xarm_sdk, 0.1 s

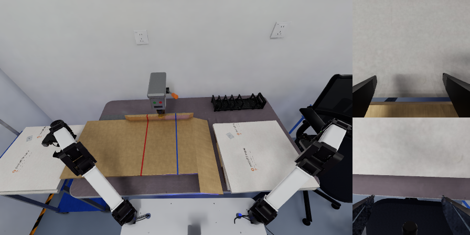R 287 -665 80, -2 -5 -100, 100 7 -2, 88. L 329 746 78, -4 49 -87, 100 5 -2, 87. Camera -119 55 863, 67 2 -75, 0 -100 -3
right.set_servo_cartesian([287.3, -665.4, 80.5, -178.7, 3.0, 93.9])
right.set_gripper_position(848)
left.set_servo_cartesian([328.8, 746.0, 77.9, -178.8, -29.5, 92.5])
left.set_gripper_position(845)

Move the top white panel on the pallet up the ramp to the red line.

right.set_servo_cartesian([284.4, -665.1, 81.3, -178.9, 2.6, 93.9])
right.set_gripper_position(850)
left.set_servo_cartesian([328.7, 746.0, 77.6, -178.8, -29.6, 92.5])
left.set_gripper_position(850)
